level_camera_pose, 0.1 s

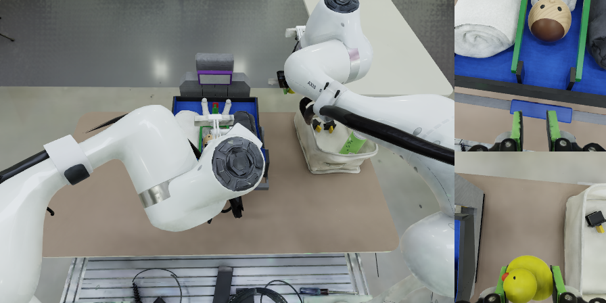R 222 599 638, -2 95 31, 99 -2 13, 40. L -24 588 329, -13 87 47, 98 7 16, 25. Camera 897, 2 83 55, 100 -3 0
R556650409498595531599498513040 L494647332487587547598507516025

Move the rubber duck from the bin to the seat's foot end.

R547650410498594534599499510000 L493652325493583555599501510018
